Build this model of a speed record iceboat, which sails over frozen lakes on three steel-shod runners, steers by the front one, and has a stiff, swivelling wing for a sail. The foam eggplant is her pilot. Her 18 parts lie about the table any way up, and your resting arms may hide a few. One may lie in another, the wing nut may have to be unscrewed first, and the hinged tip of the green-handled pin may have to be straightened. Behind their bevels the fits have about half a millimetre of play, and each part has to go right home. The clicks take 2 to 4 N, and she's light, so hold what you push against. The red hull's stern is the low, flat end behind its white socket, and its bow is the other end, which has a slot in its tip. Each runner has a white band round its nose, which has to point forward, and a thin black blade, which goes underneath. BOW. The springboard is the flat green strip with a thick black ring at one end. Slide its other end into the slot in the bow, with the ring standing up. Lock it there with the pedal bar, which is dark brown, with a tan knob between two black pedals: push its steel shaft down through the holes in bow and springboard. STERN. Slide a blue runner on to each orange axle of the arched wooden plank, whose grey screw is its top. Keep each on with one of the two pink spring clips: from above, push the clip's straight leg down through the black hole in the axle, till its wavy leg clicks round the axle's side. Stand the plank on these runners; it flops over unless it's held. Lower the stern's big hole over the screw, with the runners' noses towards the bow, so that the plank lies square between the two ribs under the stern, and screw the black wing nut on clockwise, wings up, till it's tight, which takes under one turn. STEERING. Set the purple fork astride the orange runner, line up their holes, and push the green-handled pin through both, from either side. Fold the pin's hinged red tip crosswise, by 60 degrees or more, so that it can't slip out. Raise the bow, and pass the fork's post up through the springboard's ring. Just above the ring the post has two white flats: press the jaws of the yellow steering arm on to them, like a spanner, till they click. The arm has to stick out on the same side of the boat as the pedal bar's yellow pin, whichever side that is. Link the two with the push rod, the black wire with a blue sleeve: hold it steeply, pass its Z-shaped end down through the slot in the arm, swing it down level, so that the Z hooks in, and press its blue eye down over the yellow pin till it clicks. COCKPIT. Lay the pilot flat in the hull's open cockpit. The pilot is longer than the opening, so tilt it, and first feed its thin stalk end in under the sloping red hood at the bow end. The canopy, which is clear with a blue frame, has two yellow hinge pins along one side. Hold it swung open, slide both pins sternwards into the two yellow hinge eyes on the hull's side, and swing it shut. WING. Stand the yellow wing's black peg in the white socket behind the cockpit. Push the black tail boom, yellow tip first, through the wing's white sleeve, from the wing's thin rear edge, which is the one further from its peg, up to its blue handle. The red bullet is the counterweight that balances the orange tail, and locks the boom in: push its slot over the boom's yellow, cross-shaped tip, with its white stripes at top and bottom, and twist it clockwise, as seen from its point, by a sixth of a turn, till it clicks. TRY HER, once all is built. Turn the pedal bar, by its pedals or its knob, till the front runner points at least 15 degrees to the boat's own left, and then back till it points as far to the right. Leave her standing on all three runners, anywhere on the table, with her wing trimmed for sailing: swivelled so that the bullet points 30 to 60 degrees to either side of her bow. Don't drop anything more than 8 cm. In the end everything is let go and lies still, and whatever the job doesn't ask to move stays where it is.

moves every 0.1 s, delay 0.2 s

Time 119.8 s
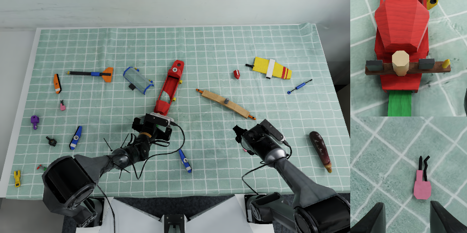C569 R566712308516597520571503430035 L482722329523570568595500468097

R493470513499476501500
R494473513499476501500
R495477513499476500500
R496479514500476500500
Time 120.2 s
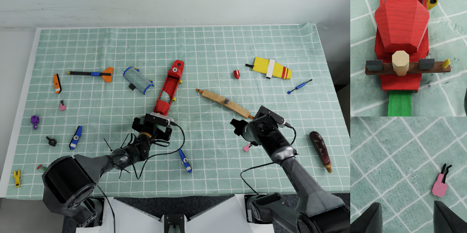C569 R562701313508597523587504452040 L482722329523570568595500468097

R498483515500476499500
R499487515499476499500
R500491516499476498500
R500493517499477498500
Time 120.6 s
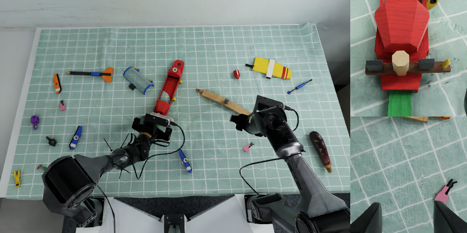C569 R561694316502597524596505474040 L482722329523570568595500468097

R502495518499477498500
R503497519499477498500
R504500519499476498500
R504502520500476498500
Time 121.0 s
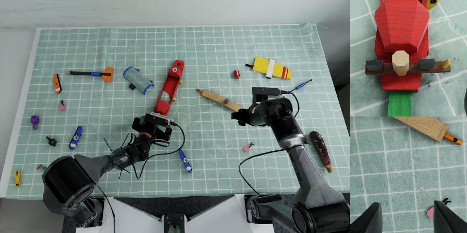C569 R561690322496597524600503504040 L482722329523570568595500468097

R505505520500476498500
R505507521500476498500
R507510522500476498500
R507512522500477498500
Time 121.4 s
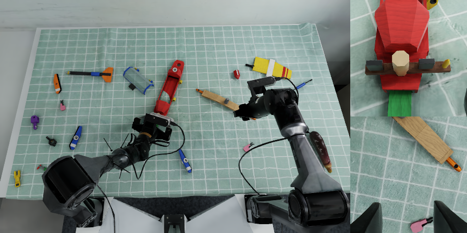C569 R562690327492597522596501528040 L482722329523570568595500468097

R508516522501477498500
R509518523501477499500
R509522524502476499500
R509525525503476499500
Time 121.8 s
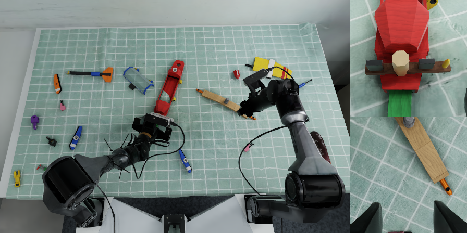C569 R564695334487598518583500556040 L482722329523570568595500468097

R509531524503477500500
R508533522503478501500
R506525517502485501500
R505522514502489501500
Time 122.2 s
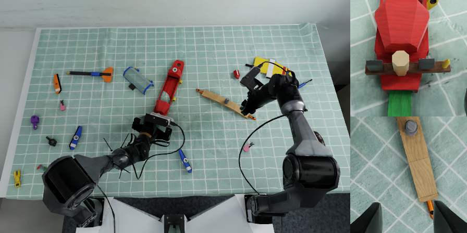C569 R566704339482597514564501577041 L482722329523570568595500468097

R504521512502492501500
R504521511502492500500
R503520509502494500500
R503518507502495500500
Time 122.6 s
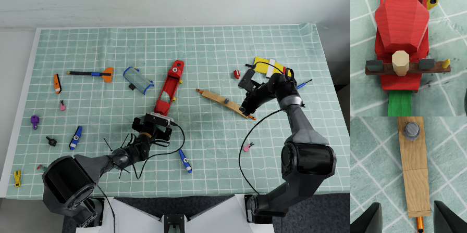C569 R566709342479597512555501584041 L482722329523570568595500468097

R504514505501497501500
R503514503
R502514502
R502515502
